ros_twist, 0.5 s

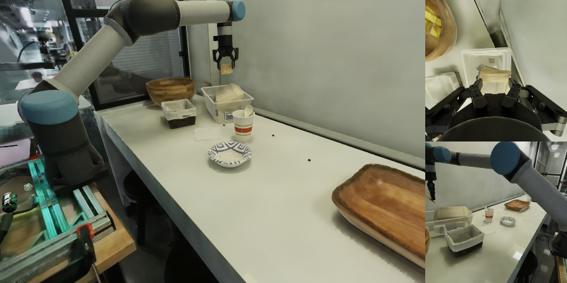R 828 175 234, -1 -3 -100, 86 -50 1, 65. Camera -52 -685 418, 59 67 -46, 73 -68 -5

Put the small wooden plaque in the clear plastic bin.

twist: {linear: {x: 0.000, y: 0.004, z: 0.000}, angular: {x: 0.01, y: 0.00, z: 0.01}}
gripper: {position: 0.024}
